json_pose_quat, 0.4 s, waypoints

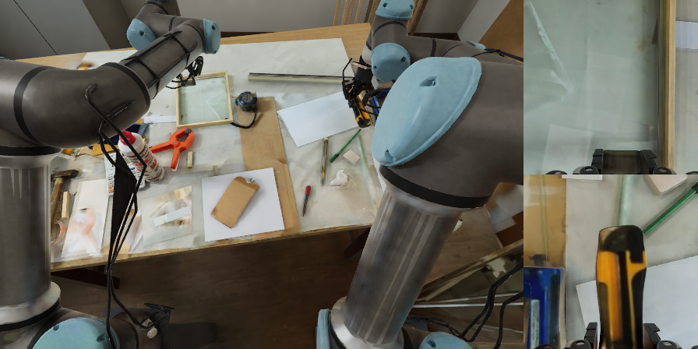R 697 -285 70, 0 0 -100, -16 99 0, 41. L 805 286 45, 0 0 -100, -18 98 0, 35. Camera 65 -13 766, 46 3 -89, 4 -100 -2
{"right": {"position": [0.697, -0.285, 0.070], "rotation": [0.000, 0.082, -0.997, 0.001], "gripper": 0.041}, "left": {"position": [0.805, 0.286, 0.045], "rotation": [0.002, 0.092, -0.996, -0.001], "gripper": 0.035}}

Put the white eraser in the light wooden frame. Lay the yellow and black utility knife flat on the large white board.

{"right": {"position": [0.727, -0.240, 0.042], "rotation": [0.000, 0.074, -0.997, 0.001], "gripper": 0.002}, "left": {"position": [0.806, 0.286, 0.046], "rotation": [0.000, 0.092, -0.996, -0.001], "gripper": 0.000}}
